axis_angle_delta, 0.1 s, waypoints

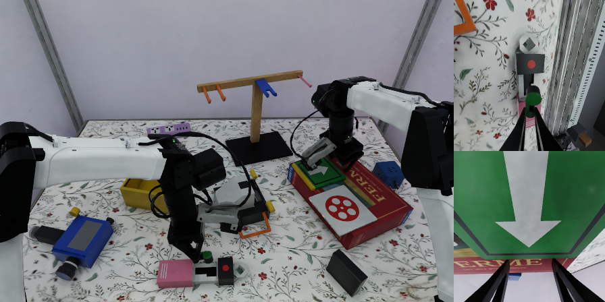R 445 -308 81, 9 -24 -97, 92 39 -1, 60. L 163 82 73, -29 -16 -94, -95 -7 30, 13. Camera -166 0 647, 76 2 -65, 1 -100 -1

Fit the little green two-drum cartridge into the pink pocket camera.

right position: 0.0 0.0 0.0; rotation: 0.34 -0.15 0.93 0.9; gripper: 6.0
left position: -0.8 -0.2 -1.4; rotation: 0.14 0.99 0.05 2.3; gripper: 0.9
